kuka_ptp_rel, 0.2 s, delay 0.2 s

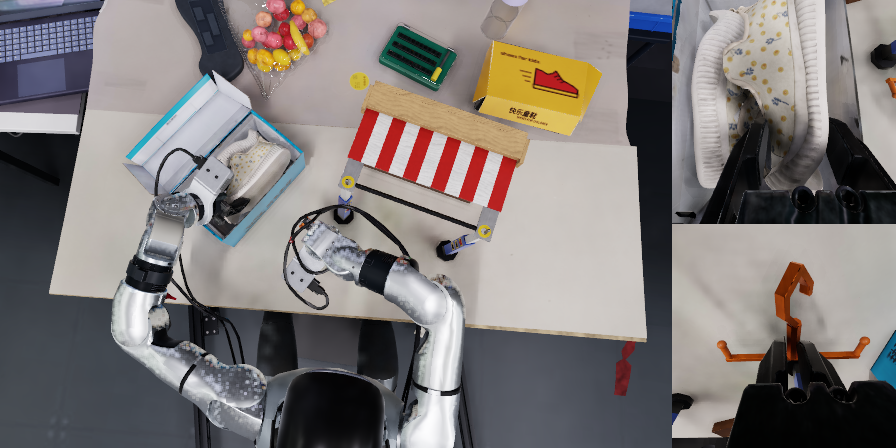R joints -116 -17 101 12 26 15 64, 275 61 53, 10 3 -100, 49 87 7, 10. L joints -57 79 -34 10 -55 57 -46, 344 244 83, 50 -40 -77, -54 -84 8, 43. Camera 154 24 919, 19 3 -98, 17 -99 1

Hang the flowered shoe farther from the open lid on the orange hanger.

R: PTP_REL {A1 0.65, A2 -5.82, A3 -3.23, A4 -2.52, A5 4.63, A6 0.32, A7 0.22}
R: GRIP(0.0)
L: PTP_REL {A1 8.34, A2 1.54, A3 6.51, A4 -1.69, A5 -6.04, A6 -8.13, A7 2.87}
L: GRIP(29.4)
